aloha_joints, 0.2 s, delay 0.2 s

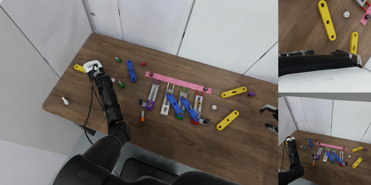R joints -67 -82 118 -11 -1 7 -43, 419 -349 136, 15 32 -94, 79 53 31, 47, tips -49 125 171, -44 187 168, -39 122 101, -55 121 97, -76 122 92. L joints -29 5 42 4 119 6 -51, 449 457 20, 1 -1 -100, 81 59 0, 28, tips 29 133 176, 27 177 174, 27 120 107, 46 120 106, 67 124 106. Camera 56 99 807, 42 13 -90, 31 -95 0
[-0.508, 0.079, 0.734, 0.069, 2.085, 0.111, -0.892, 0.29, 0.029, 0.133, 0.176, 0.027, 0.177, 0.174, 0.027, 0.120, 0.107, 0.046, 0.120, 0.106, 0.067, 0.124, 0.106, -1.177, -1.432, 2.055, -0.200, -0.024, 0.129, -0.744, 0.49, -0.049, 0.125, 0.171, -0.044, 0.187, 0.168, -0.039, 0.122, 0.101, -0.055, 0.121, 0.097, -0.076, 0.122, 0.092]

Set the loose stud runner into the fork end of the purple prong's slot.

[-0.511, 0.077, 0.737, 0.075, 2.086, 0.109, -0.891, 0.00, 0.027, 0.142, 0.172, 0.025, 0.168, 0.171, 0.027, 0.120, 0.107, 0.046, 0.120, 0.106, 0.067, 0.124, 0.106, -1.177, -1.432, 2.055, -0.200, -0.024, 0.129, -0.744, 0.47, -0.048, 0.124, 0.171, -0.045, 0.188, 0.168, -0.039, 0.122, 0.101, -0.055, 0.121, 0.097, -0.076, 0.122, 0.092]
